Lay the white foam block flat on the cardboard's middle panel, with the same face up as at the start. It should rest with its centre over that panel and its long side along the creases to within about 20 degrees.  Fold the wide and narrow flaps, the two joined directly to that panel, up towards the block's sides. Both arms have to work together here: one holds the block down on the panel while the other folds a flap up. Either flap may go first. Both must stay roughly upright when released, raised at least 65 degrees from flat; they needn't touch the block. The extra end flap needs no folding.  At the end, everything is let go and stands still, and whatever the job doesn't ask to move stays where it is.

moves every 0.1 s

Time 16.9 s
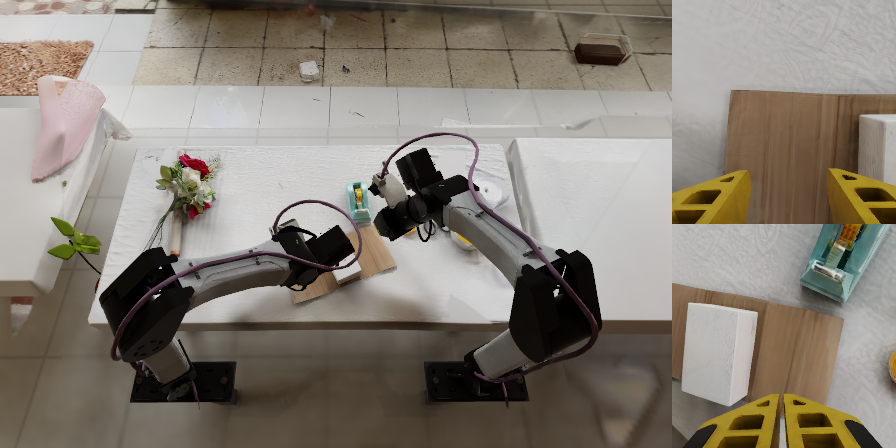C562 R525699350459589517575523562001 L480716336494592540588486545039

R445521463500503500500 L472510492489511464500
R449522468500505500500 L485517494493511471500
R454523473501506501500 L497518498497511476500
R473529488501507500500 L512514504501510482500
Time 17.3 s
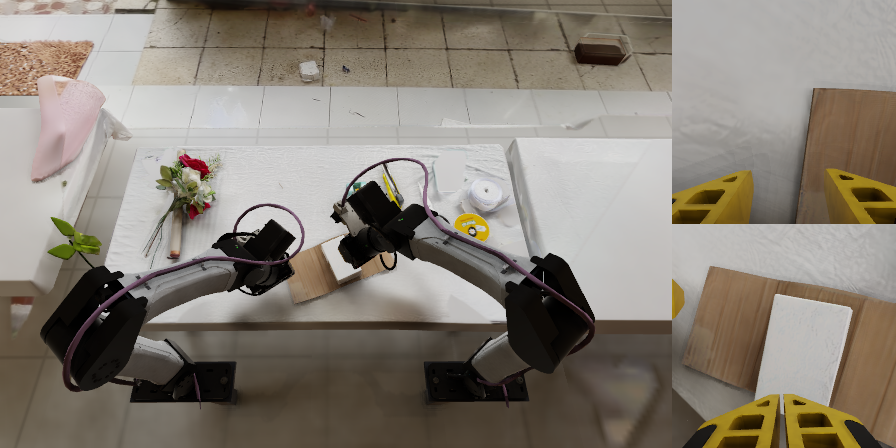C562 R506703338457589517573523565001 L468725331515595525585474546037

R488538499500507500500 L516511508504508487500
R499539505499506498500 L516504512506505490500
R502534506499505498500 L512504512505503493500
R501525506500504499500 L508503510504502495500
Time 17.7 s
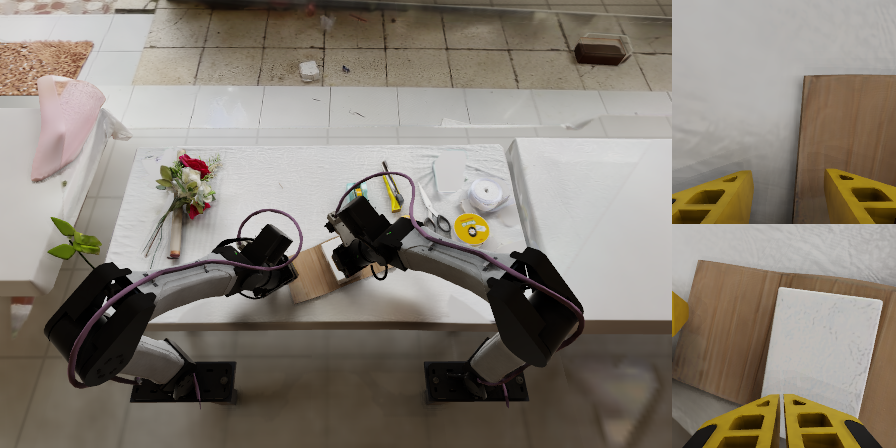C562 R504710337458589518575523562001 L471728331524594526585467542037

R502523505 L506505509504502496500
R507526499497502496500 L504508506503501497500
R513529494495502493500 L502511504
R516530492493502491500 L499511501
